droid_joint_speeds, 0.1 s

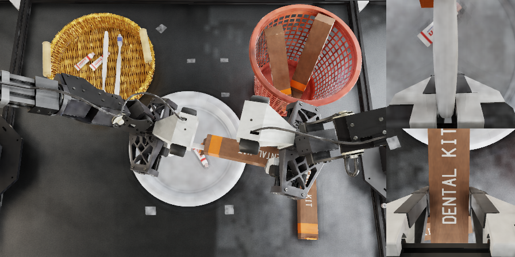R joints 7 -14 36 -8 54 25, -18 -145 151, 7 24 -97, 97 -24 1, 35. L joints 8 15 33 -28 20 47, 21 34 33, -11 -44 -89, -97 25 0, 0. Camera -155 2 803, 28 -1 -96, 0 -100 1

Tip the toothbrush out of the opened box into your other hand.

[0.00, -0.01, 0.02, 0.00, -0.01, 0.00, 1.00, 0.03, 0.01, 0.02, -0.12, -0.01, 0.17, 1.00]
